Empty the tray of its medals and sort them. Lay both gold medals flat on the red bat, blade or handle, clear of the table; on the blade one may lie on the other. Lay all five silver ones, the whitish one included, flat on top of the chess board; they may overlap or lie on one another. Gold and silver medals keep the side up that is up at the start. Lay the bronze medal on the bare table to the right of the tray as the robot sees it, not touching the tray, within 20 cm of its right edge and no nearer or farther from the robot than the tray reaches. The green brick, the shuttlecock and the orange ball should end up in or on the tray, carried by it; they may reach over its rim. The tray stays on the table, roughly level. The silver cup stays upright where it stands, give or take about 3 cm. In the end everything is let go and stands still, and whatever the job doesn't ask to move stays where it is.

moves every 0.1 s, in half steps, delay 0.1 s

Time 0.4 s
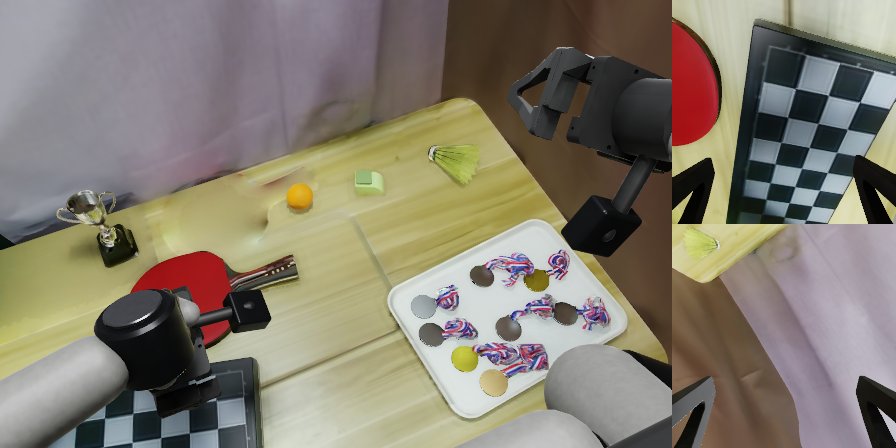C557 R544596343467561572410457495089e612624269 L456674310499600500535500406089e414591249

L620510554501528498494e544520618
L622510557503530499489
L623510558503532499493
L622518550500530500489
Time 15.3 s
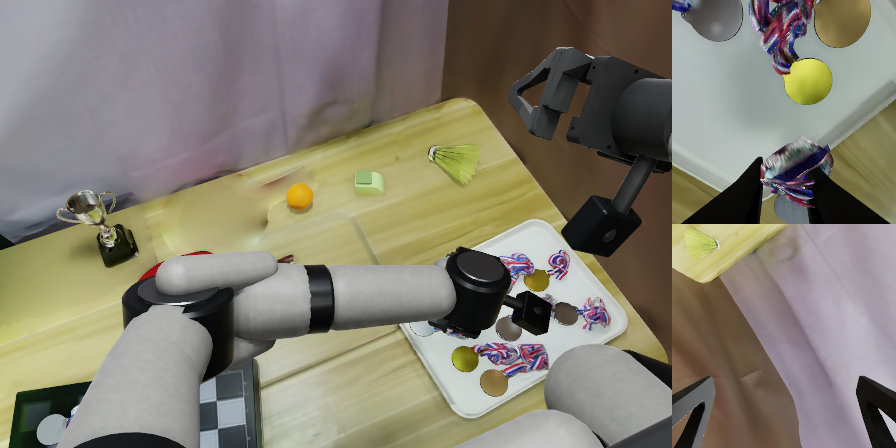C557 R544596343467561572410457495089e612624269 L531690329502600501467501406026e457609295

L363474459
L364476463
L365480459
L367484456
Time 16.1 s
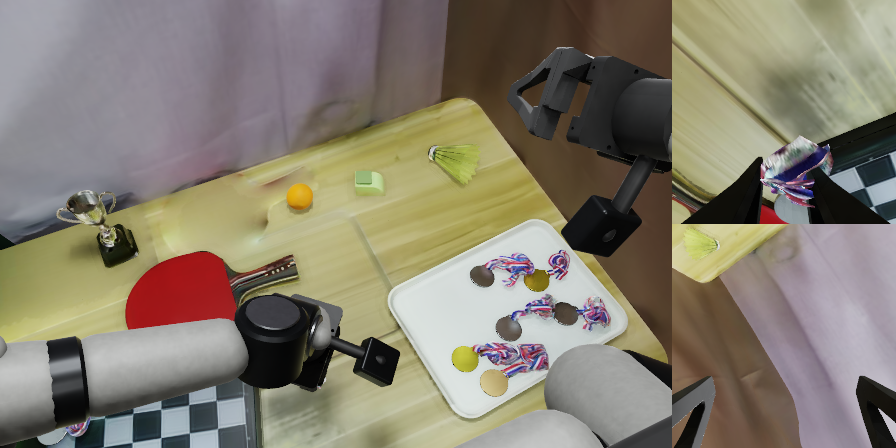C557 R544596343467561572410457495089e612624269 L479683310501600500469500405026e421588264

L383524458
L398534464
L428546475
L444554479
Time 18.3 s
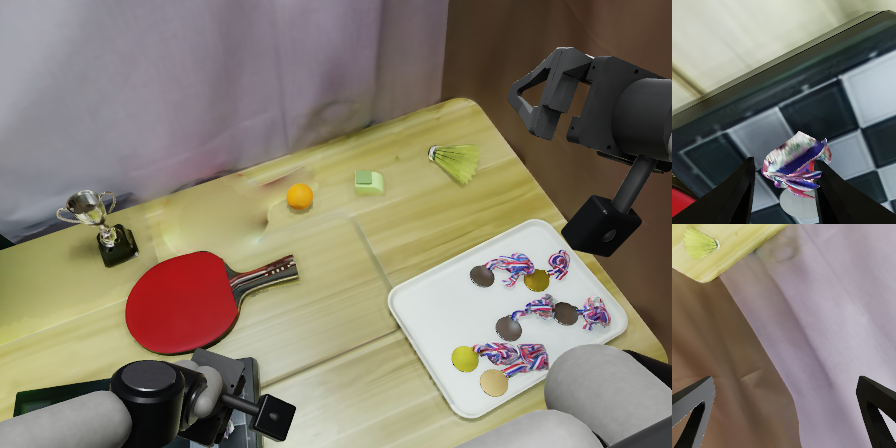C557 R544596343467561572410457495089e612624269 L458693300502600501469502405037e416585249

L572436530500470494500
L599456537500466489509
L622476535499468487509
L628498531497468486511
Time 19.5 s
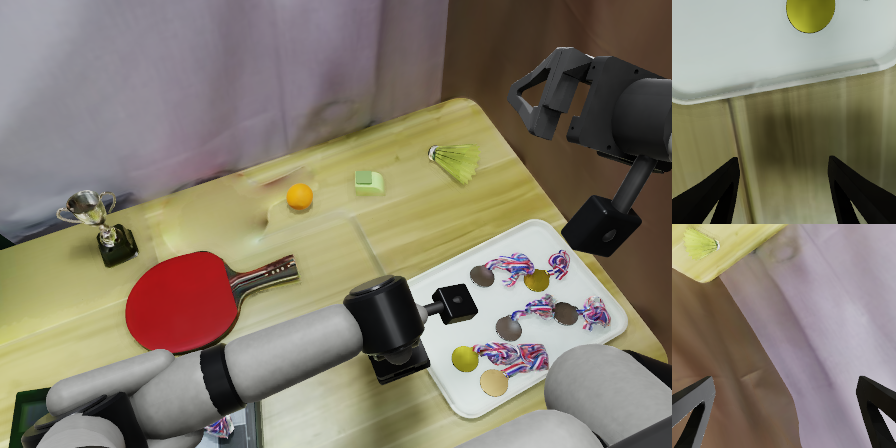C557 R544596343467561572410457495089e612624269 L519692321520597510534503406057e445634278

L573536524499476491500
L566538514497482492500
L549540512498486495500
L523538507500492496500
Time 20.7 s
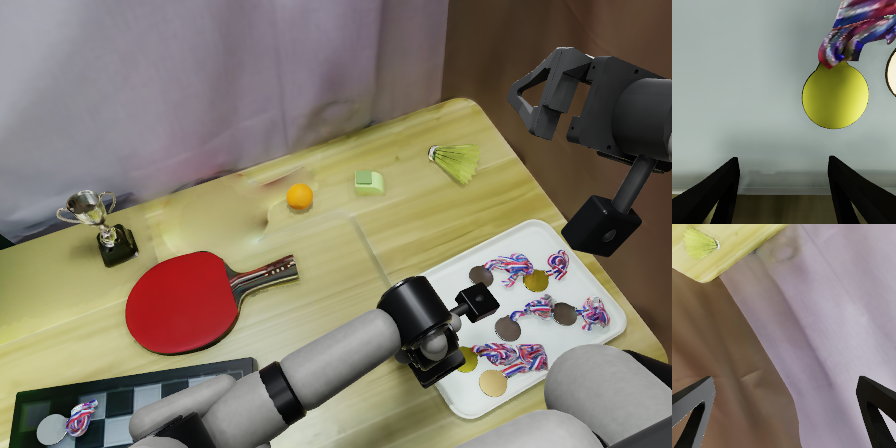C557 R544596343467561572410457495089e612624269 L529706325523596514548501412057e455644277

L480502492e479484504
L480502492e480482507
L480502496
L483502495
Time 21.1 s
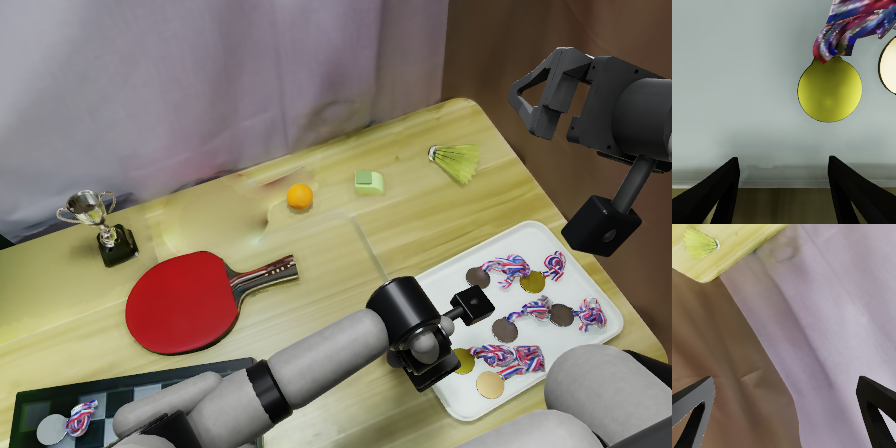C557 R544596343467561572410457495089e612624269 L527705324524596514548501412057e452643277

L483504493
L488504493
L492504494
L493504495
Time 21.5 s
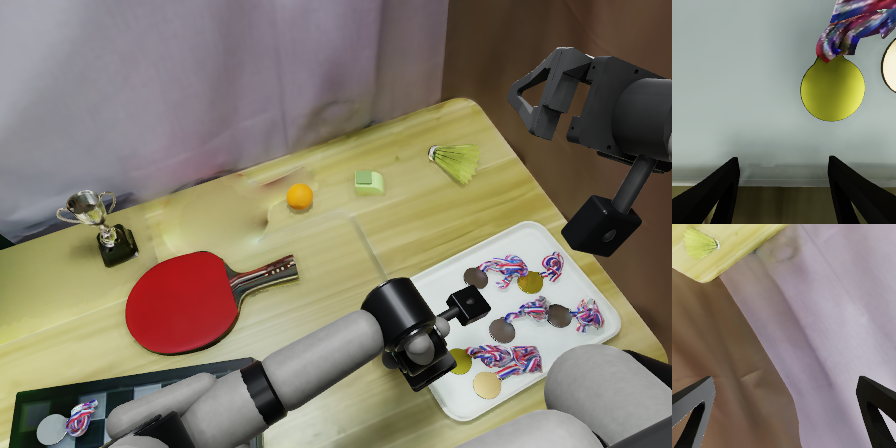C557 R544596343467561572410457495089e612624269 L526705324524596515548502412057e451643276

L493504495
L493504495
L493502495
L495502496
L496502498
L496502498
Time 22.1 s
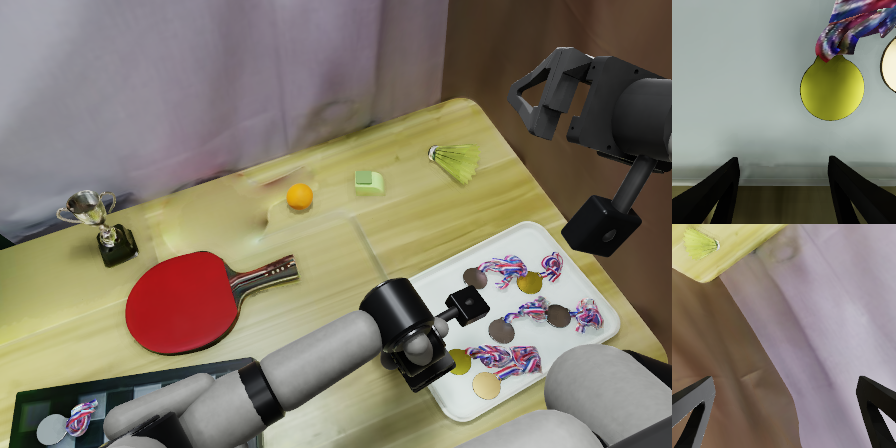C557 R544596343467561572410457495089e612624269 L526705323524596515548501412057e451642276

L496502498
L498502499
hold
L498502499
L498502499
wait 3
L494502498
L492502494
L492502494
L495502496
L496502498
L497502497
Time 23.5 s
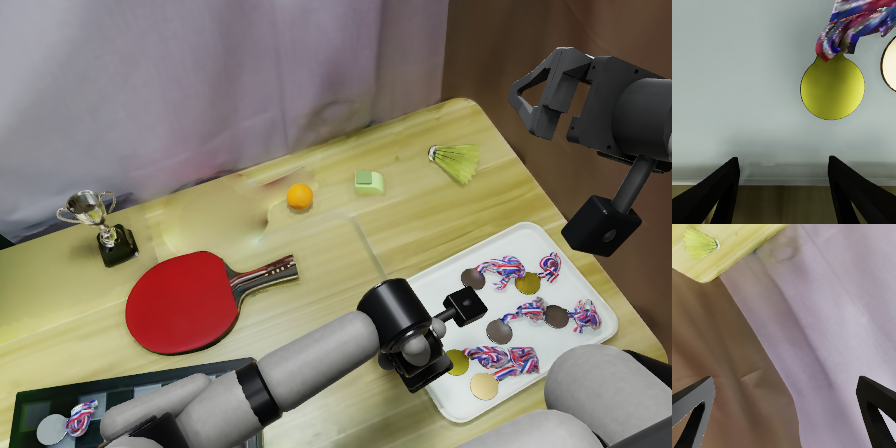C557 R544596343467561572410457495089e612624269 L525704323524596515548501412057e450642276

L497502497
L497502497
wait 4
L504472502500502500500
L509440504500504500500
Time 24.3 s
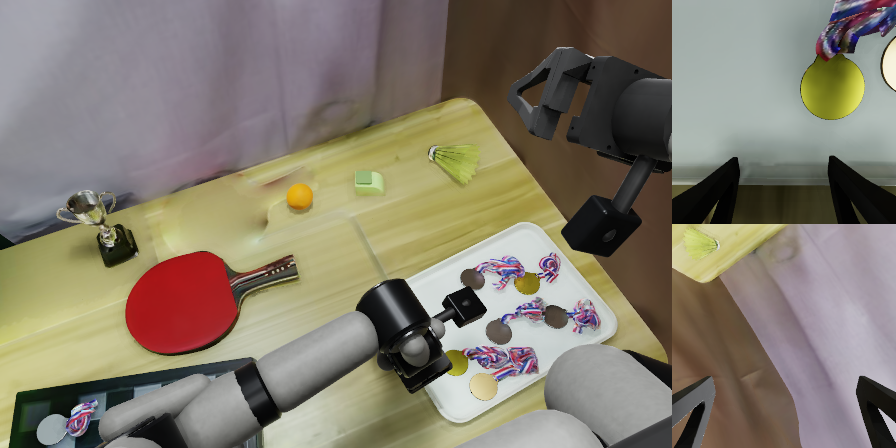C557 R544596343467561572410457495089e612624269 L524705322522597513548501412057e450640278

L541412526504518491500
L578394547508532482500
L607410566509542478500e530382595
L623440564509548478500e554388585
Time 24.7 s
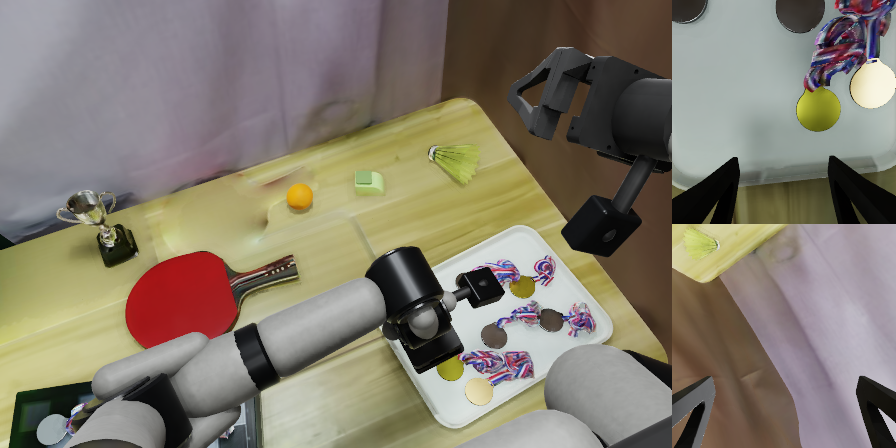C557 R544596343467561572410457495089e612624269 L534690328531595508532498405057e453630286

L621472563508546482500
L626482561510546480500
L614500543508542482500
L603510529504536484500
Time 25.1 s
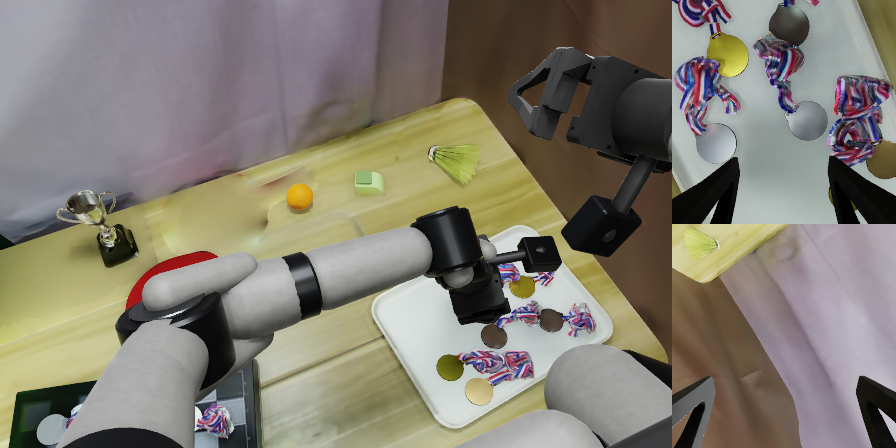C557 R544596343467561572410457495089e612624269 L554690340543590500503499400057e465617297

L582518517505524489500
L570518503504516491500
L551504493501512492500
L535488495500508494500
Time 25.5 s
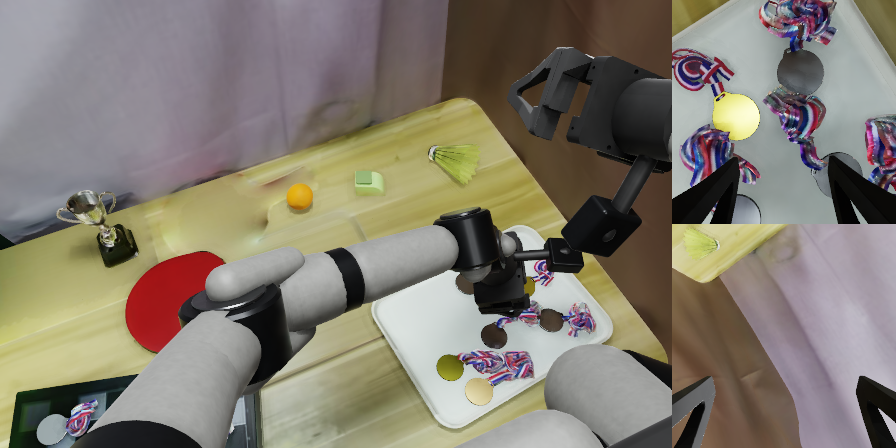C557 R544596343467561572410457495089e612624269 L562697343545589496493499400057e474617298

L525482497502506494500
L523482497502506494500
L523482497502504494500
L523482497502504494500
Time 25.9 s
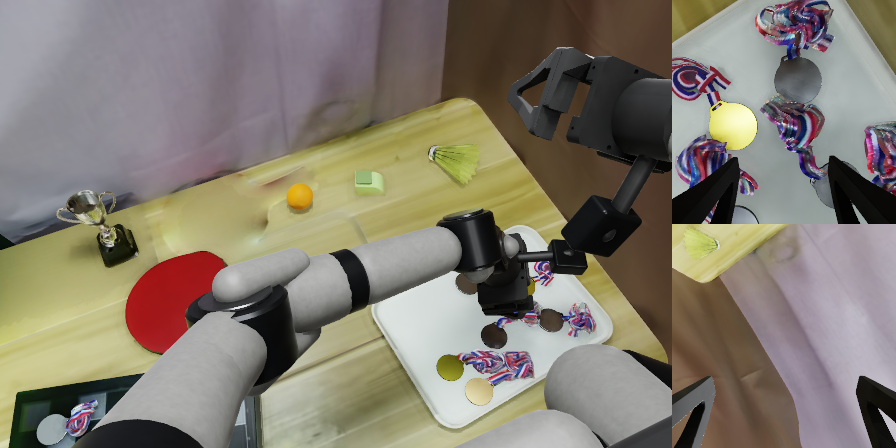C557 R544596343467561572410457495089e612624269 L563697343546589496493499400057e475618298

L515486500
L511492500
L507494499
L505496498
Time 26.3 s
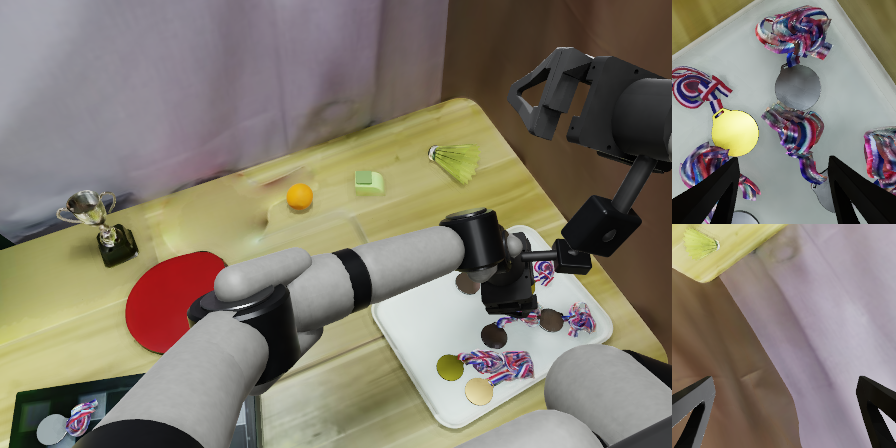C557 R544596343467561572410457495089e612624269 L564696343547588496491500400057e476618299

hold
hold
hold
L508524492500500500495
L513546484500500500495
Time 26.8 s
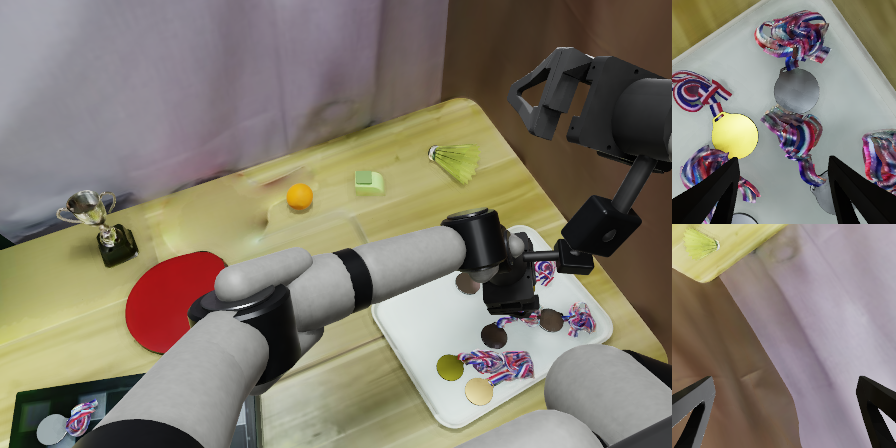C557 R544596343467561572410457495089e612624269 L566696342548588496491500400056e477619298

L517552485500500500491
L512544496500498500491
L509526504502498501491
L509514499502500501495
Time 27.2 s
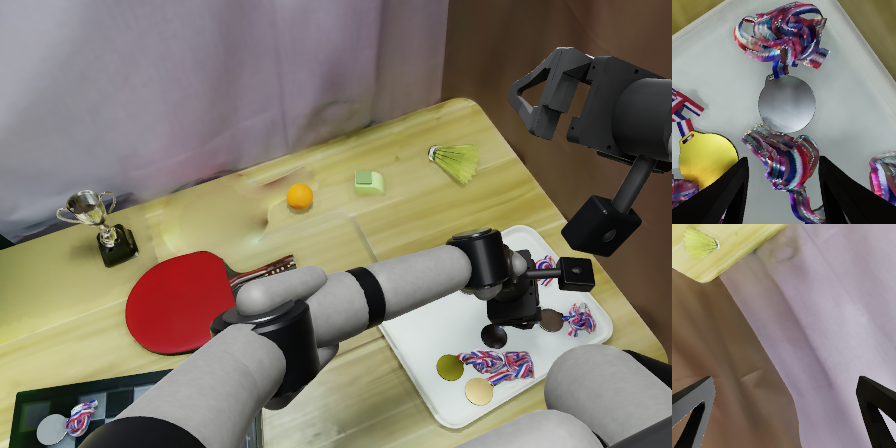C557 R544596343467561572410457495089e612624269 L568705340547588495491499400042e480622297

L506508502502500501491
L501510503502500501491
L497508501502500501491e498514495
L497506501500500500491e496514494
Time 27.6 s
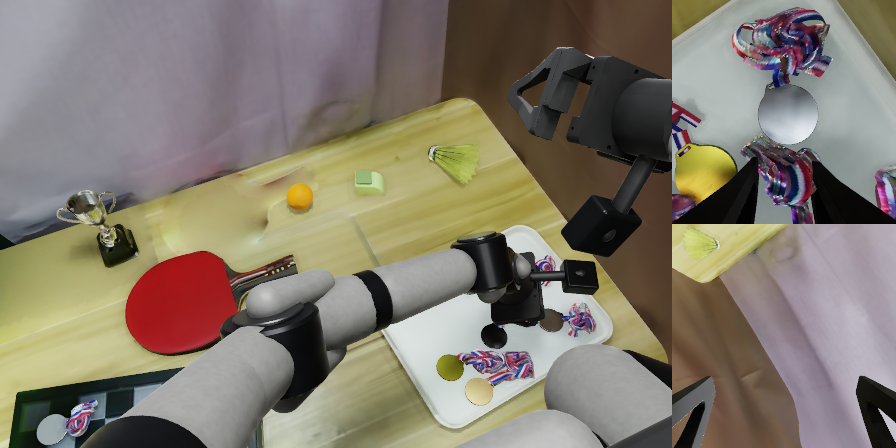C557 R544596343467561572410457495089e612624269 L569706340547588497489502401029e482623296

L499500497498498499491
L494498500497498501491
L488482502499498502491
L483468504499498502495
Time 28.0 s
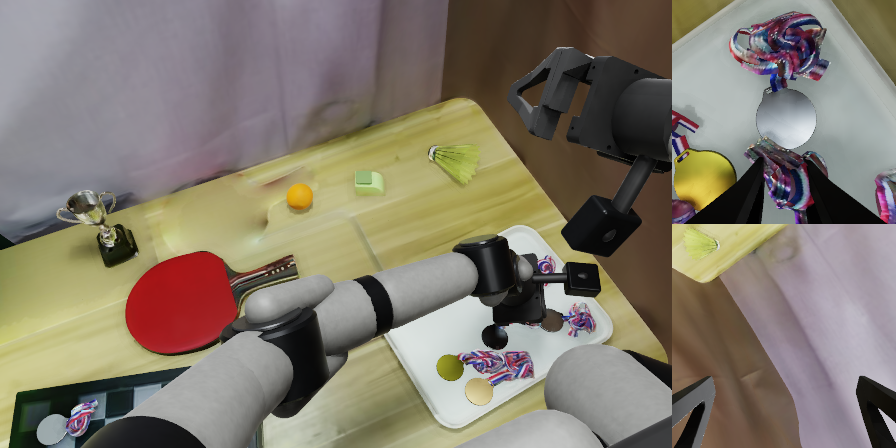C557 R544596343467561572410457495089e612624269 L569704339547588496489501401024e480624296

L478454506500498500495
L472452506499498502495
L474476505499498502505
L483496504
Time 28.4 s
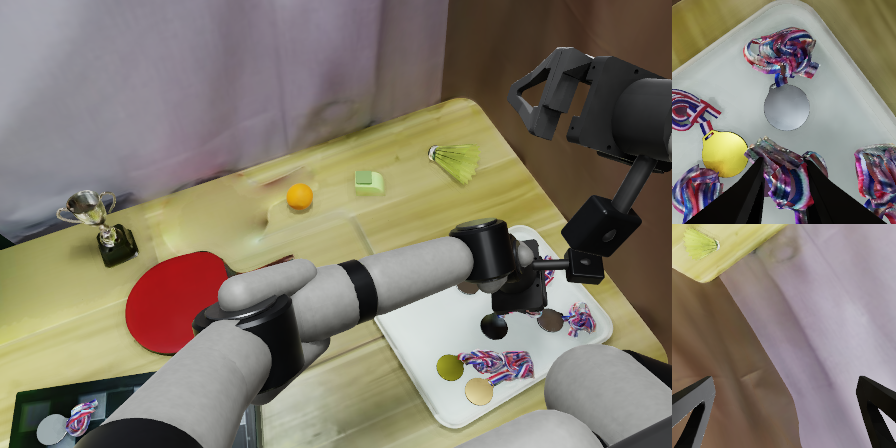C557 R544596343467561572410457495089e612624269 L567695340548588497489503401024e476621298

L491506501
L496504500
hold
L496502500
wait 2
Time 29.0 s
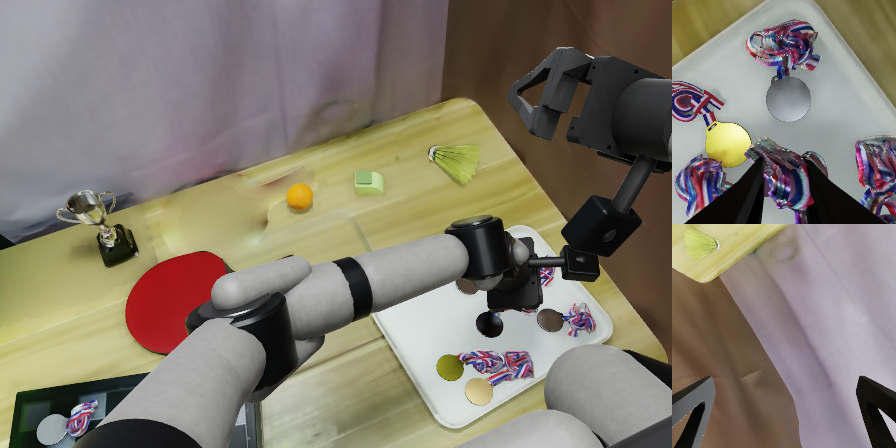C557 R544596343467561572410457495089e612624269 L566695340547588497489502401024e473620298

hold
L469484487497502501500
L440468473497508501500
L404466465501512503500
L382474460503514503500
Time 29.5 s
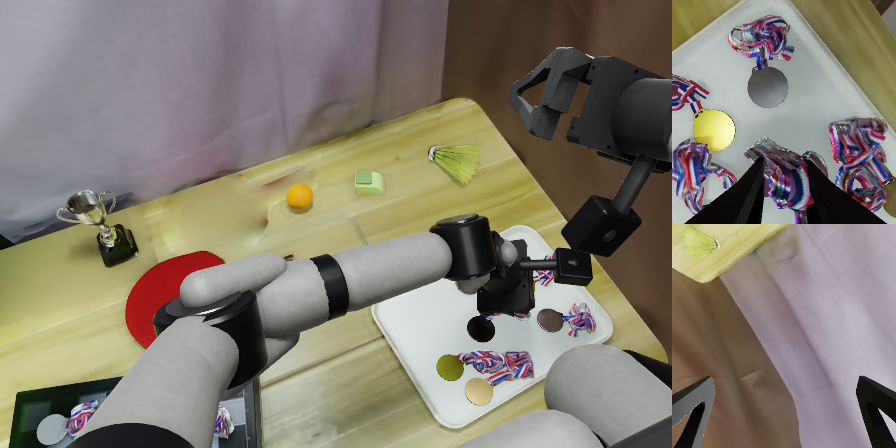C557 R544596343467561572410457495089e612624269 L557690335548588493484501401024e463616296

L373482456501514503500
L374486454501514503500
L375488451500514504500
L375490446498514504500
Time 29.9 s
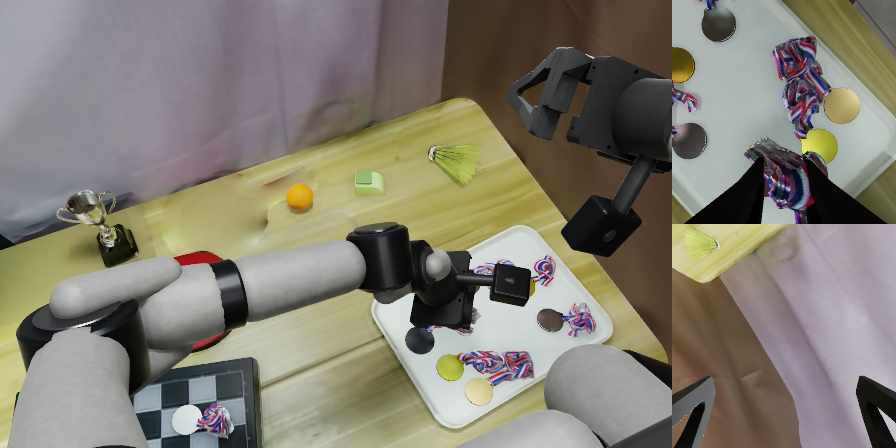C557 R544596343467561572410457495089e612624269 L534685326547588489474502404024e442606288

L375490451499514502500e412450429
L374492450501512503500e420450421
L375496446501512503500
L378496445501512503500
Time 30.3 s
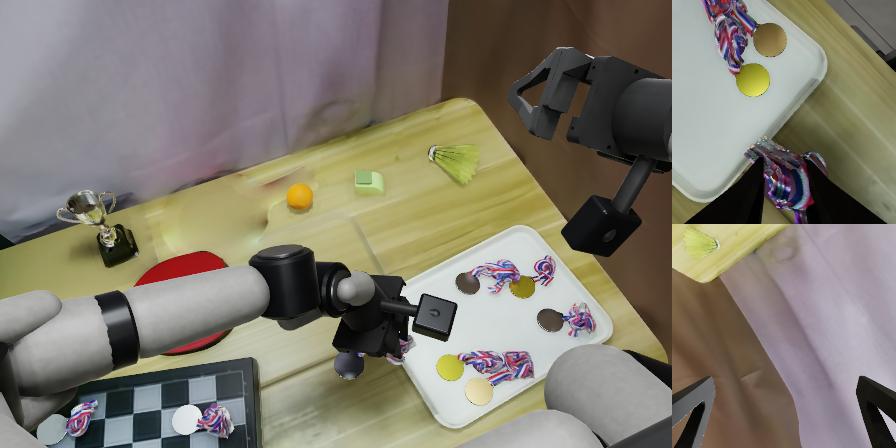C557 R544596343467561572410457495089e612624269 L511682315546587484464501407024e426596274

L376498449501512503500
L377500447500512504500
L380504446498514504500
L381506447499514502500
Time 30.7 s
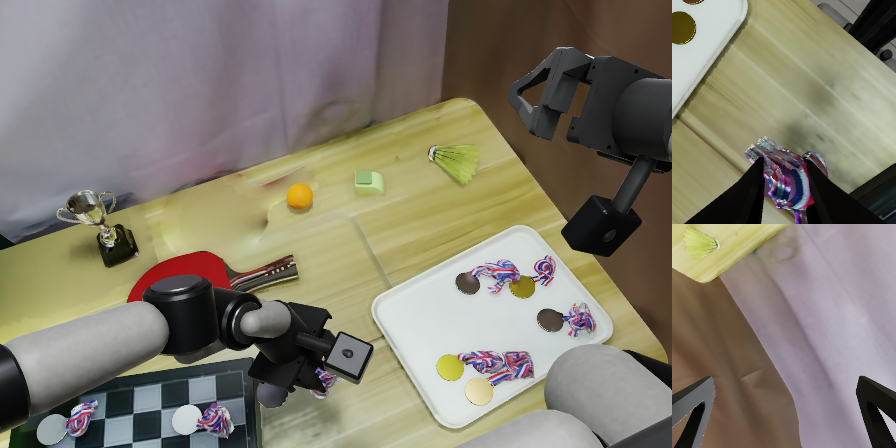C557 R544596343467561572410457495089e612624269 L487681304543588479454502411024e418586258

L381516447499514502500
L377524447500514504500
L397532451499512502500
L414538456497510501500e490514468
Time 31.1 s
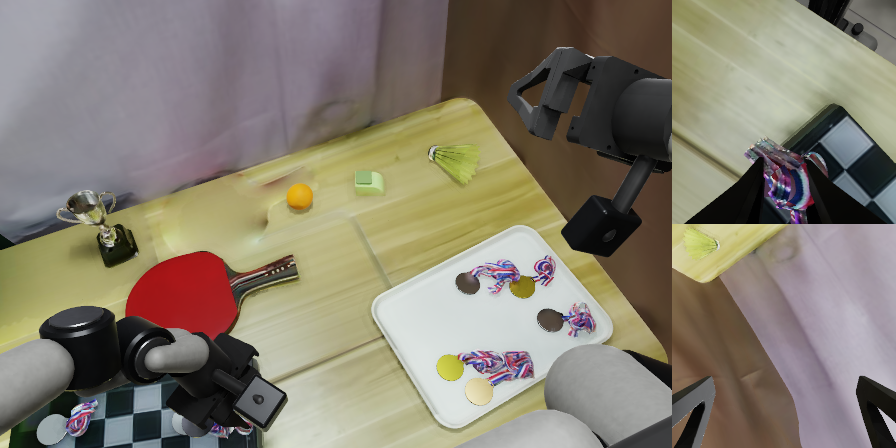C557 R544596343467561572410457495089e612624269 L465684295540588476445502417024e416583248

L440546467498506499500e492526484
L459548474500504500500
L478542486
L493534495
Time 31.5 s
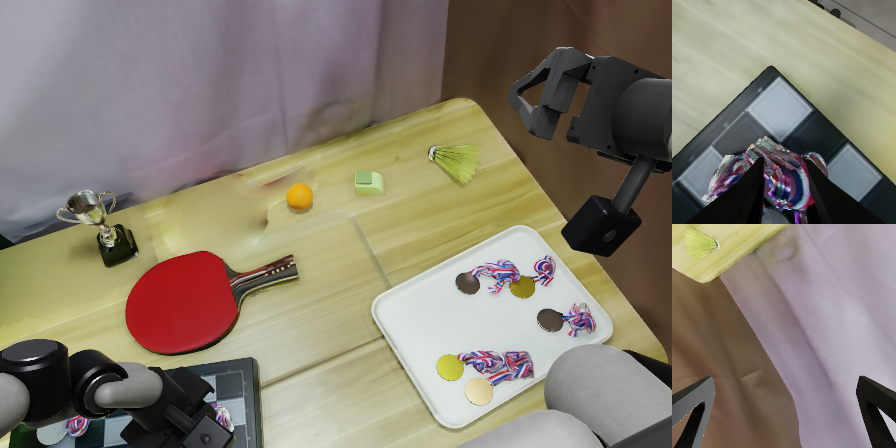C557 R544596343467561572410457495089e612624269 L454694288538588472442499418024e414586245

L503520503501502498514
L507510505501502498514
L505504504503500499510
hold
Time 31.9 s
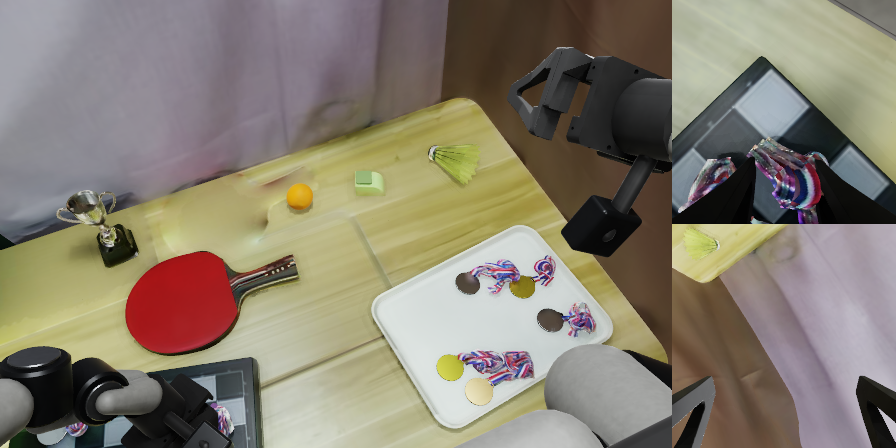C557 R544596343467561572410457495089e612624269 L454696288538588472442499419036e414588246

hold
hold
L511472505501496498500
L518440508500490500500
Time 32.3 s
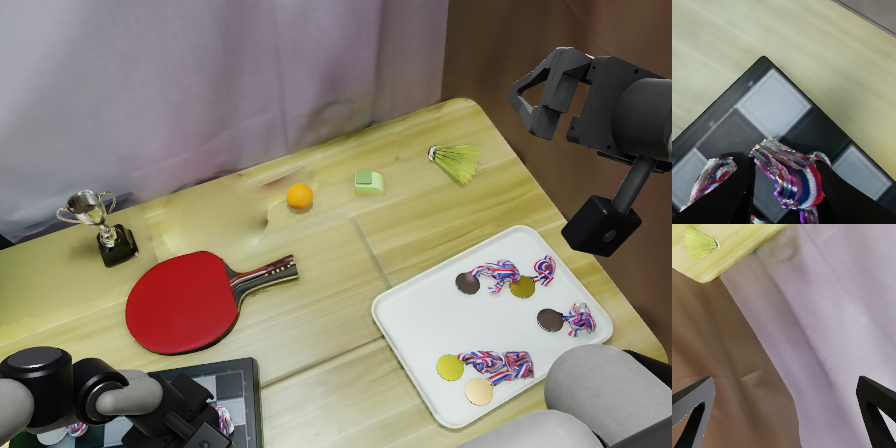C557 R544596343467561572410457495089e612624269 L455695288539588473443500418036e414586245

L548432526500468504505
L569448533501448509505
L595478531500444504510
L603496538501446503508
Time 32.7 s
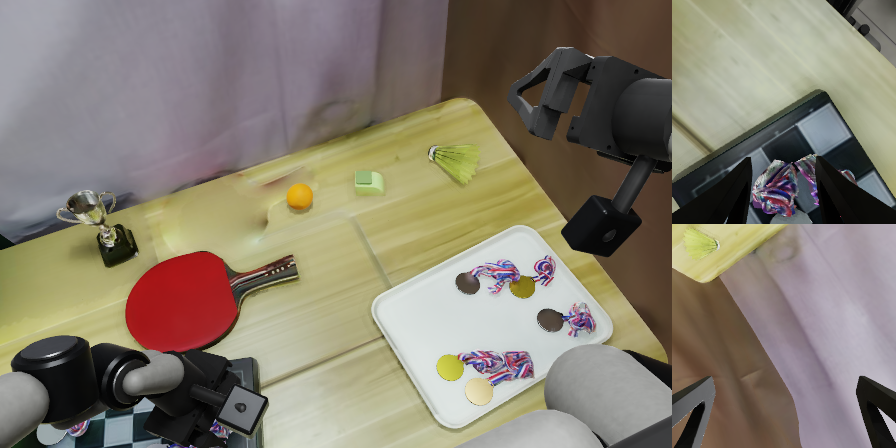C557 R544596343467561572410457495089e612624269 L468685296542590487471500404044e415583244

L610514543500448504512
L619524541499450502508
L628534540500450500507
L625540548501446503500
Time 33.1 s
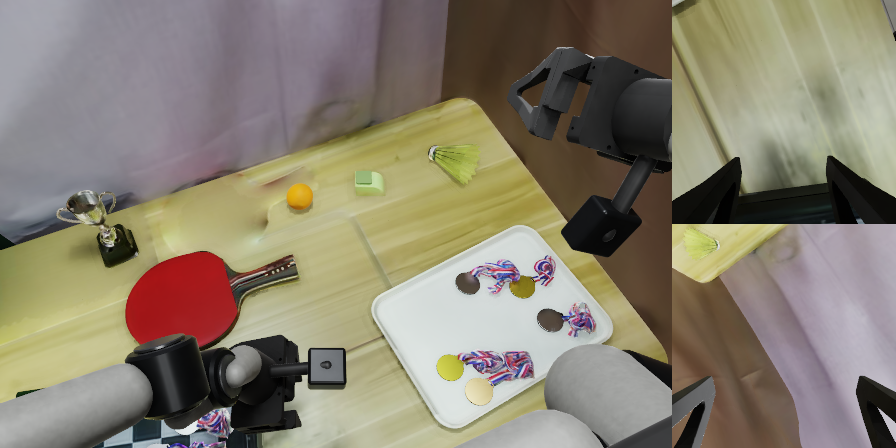C557 R544596343467561572410457495089e612624269 L488690306539592505513500401055e418596255

L623544538500450500500
L617546527498454499500e569680544
L587548521497466501500e570650520
L574546514497478497500
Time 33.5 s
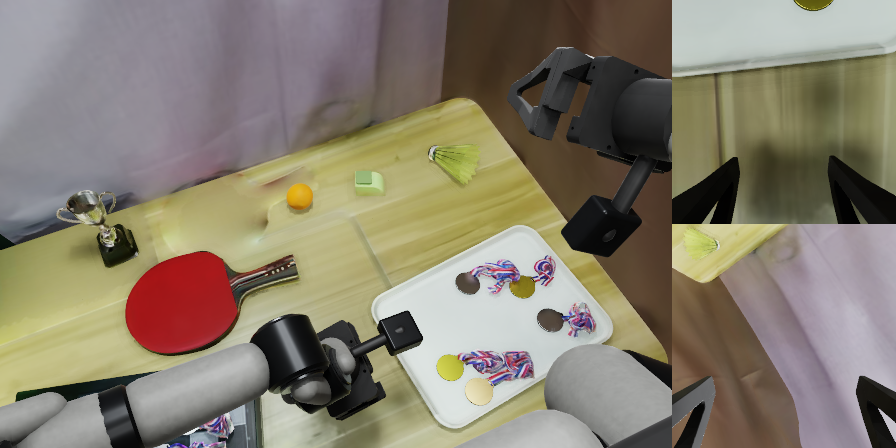C557 R544596343467561572410457495089e612624269 L508699314532593519544502410057e427623266

L552536511497490497500
L531530513
L521518511
L520514508
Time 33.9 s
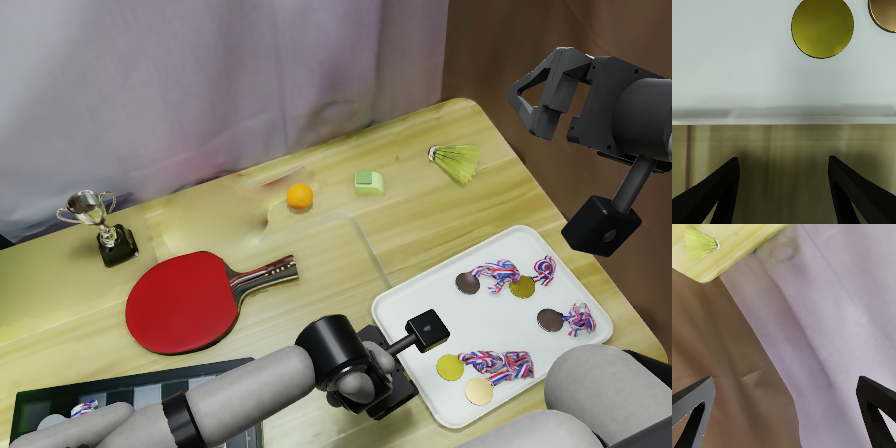C557 R544596343467561572410457495089e612624269 L515705316533593518549500413057e435635268

L518506508e518522499
L517502507e516520498
L514500504
L516498504
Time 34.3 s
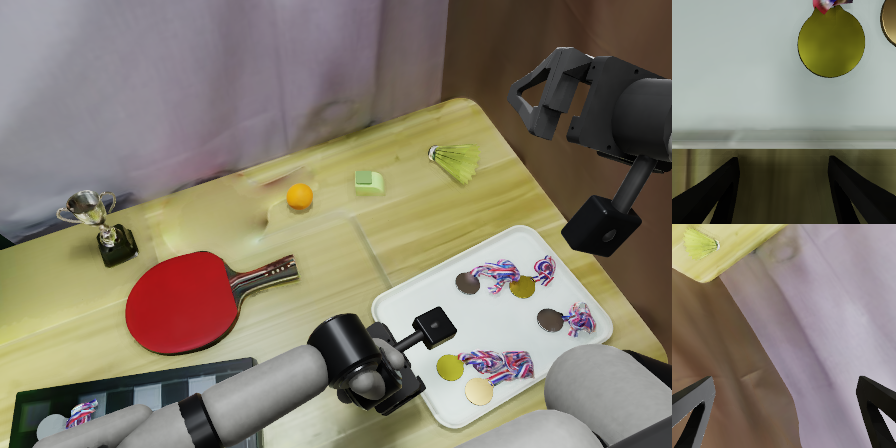C557 R544596343467561572410457495089e612624269 L519706318533592520548501413057e438638268

L509502504
L509502504
L507500503
L506498502
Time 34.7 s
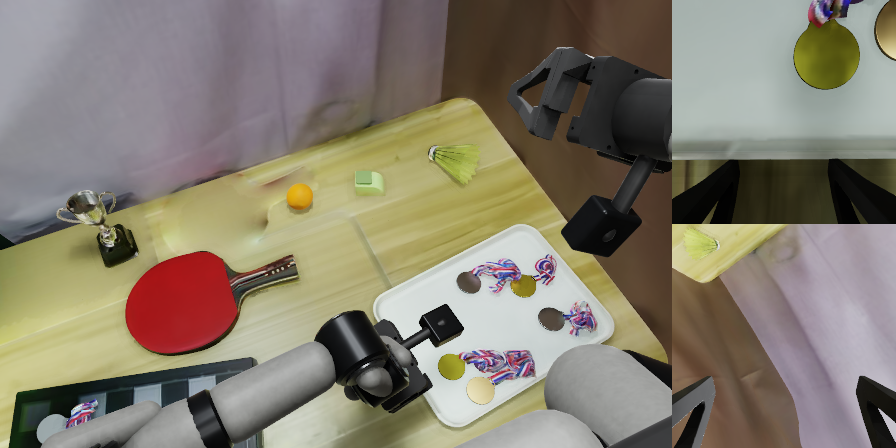C557 R544596343467561572410457495089e612624269 L520706318533592519548501412057e439639269

hold
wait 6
L504500502
L507500503500504500500
L506500502
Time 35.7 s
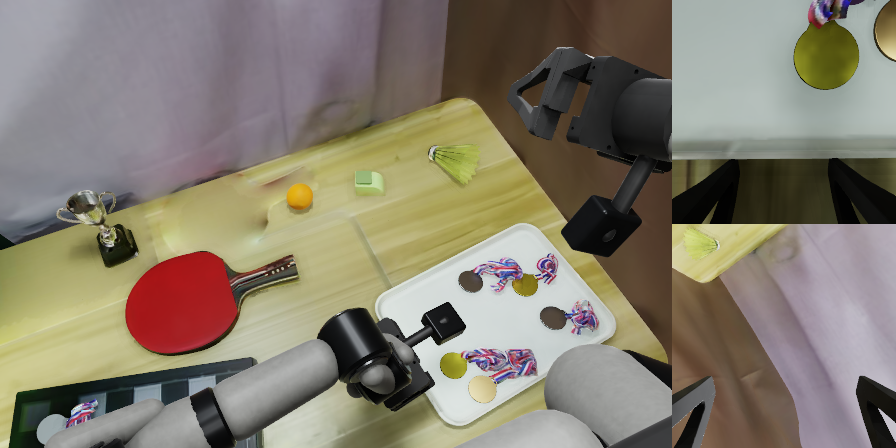C557 R544596343467561572410457495089e612624269 L521706319533593518548500412057e440639270

hold
hold
hold
hold
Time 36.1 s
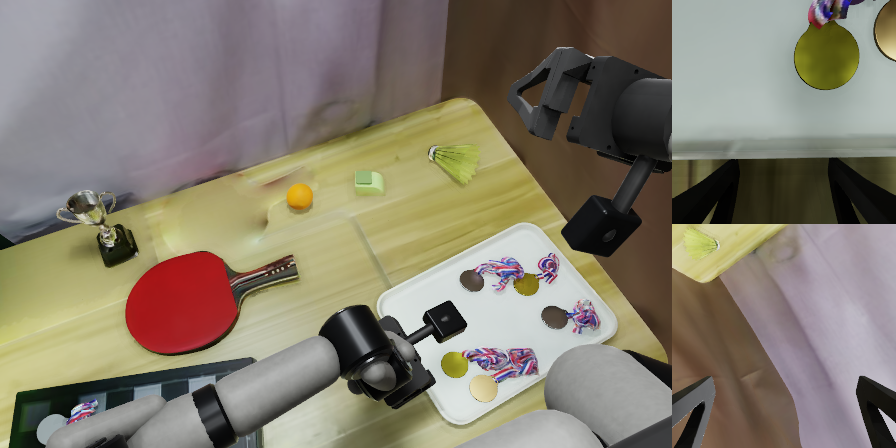C557 R544596343467561572410457495089e612624269 L521706319533593518548501412057e440639270

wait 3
L497498497
L494494493
L492480492
L490468494
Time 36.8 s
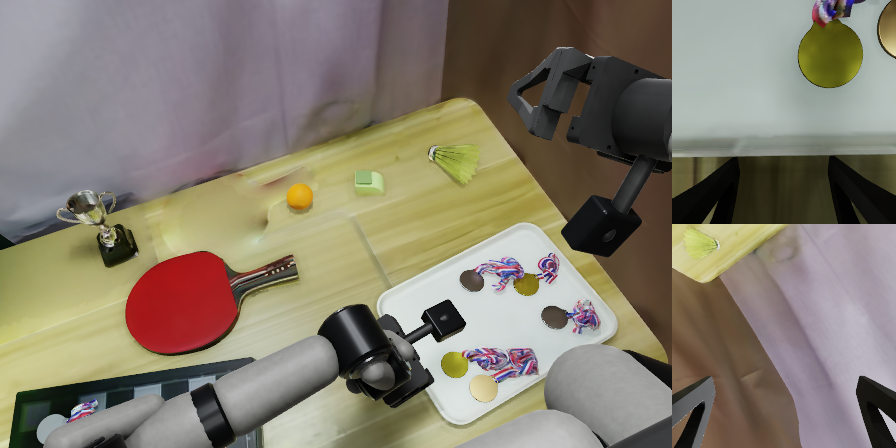C557 R544596343467561572410457495089e612624269 L520705319533592519547501412057e440638271

L506450511501504498500
L519440527504508495500
L549438564509518489500
L576442583509528482500
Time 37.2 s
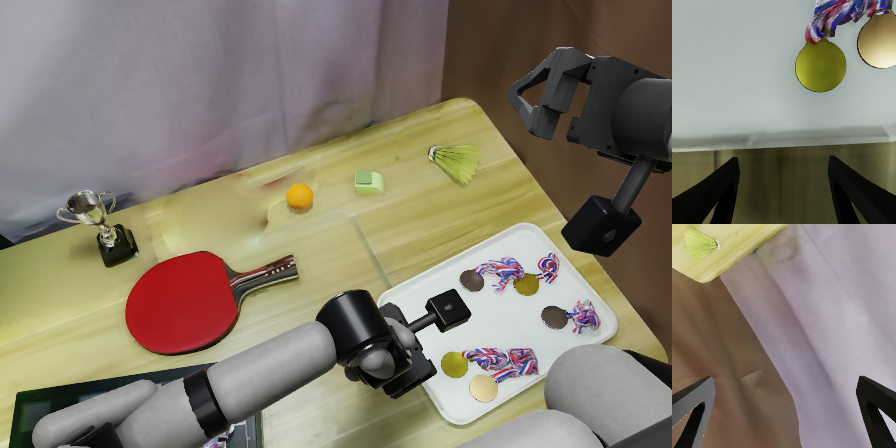C557 R544596343467561572410457495089e612624269 L525695323538591517540500409057e441633276

L586460601511530483500
L586472601511530485500
L592482597511530485500
L594488593511528483500
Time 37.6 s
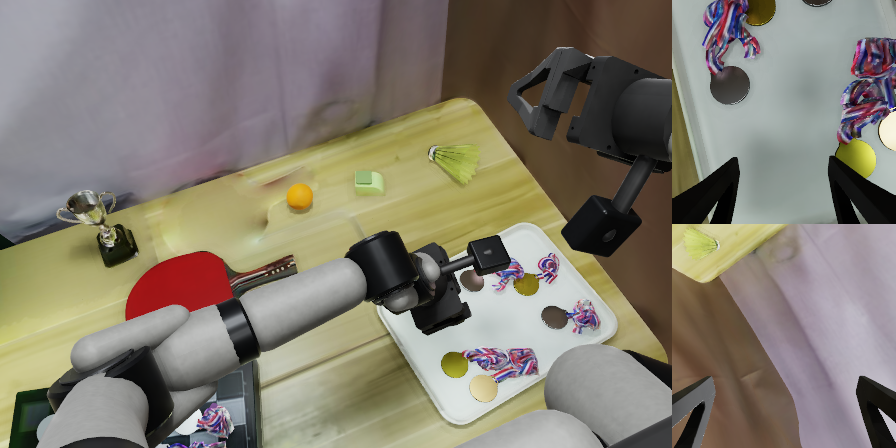C557 R544596343467561572410457495089e612624269 L541690343552585513520503402057e451625289

L586498581509524484500
L580504568506522485500
L565516542504516491500
L554524527503508493500
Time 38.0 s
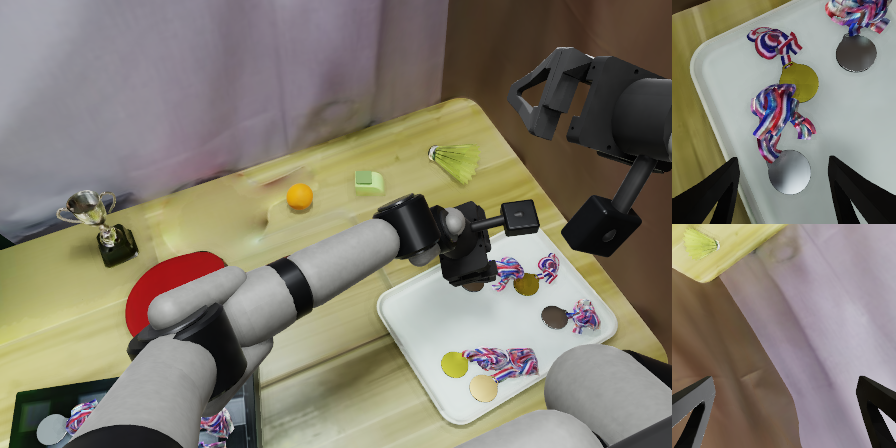C557 R544596343467561572410457495089e612624269 L555693358559580509505507400057e465623295

L532514511500504494500
L514500502
L504494502
L501496503
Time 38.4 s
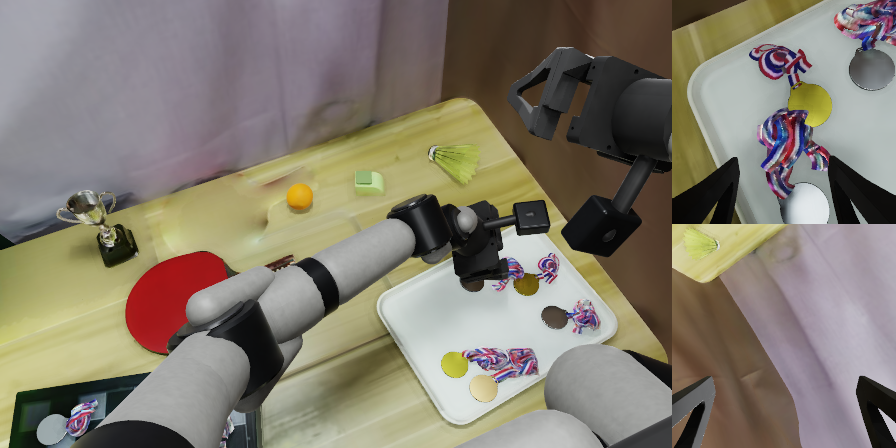C557 R544596343467561572410457495089e612624269 L559695359561579508503507400057e471624296

L503496503
L503496503
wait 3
L516520504496502500495
L532542507493504501495
L536544502496502500491
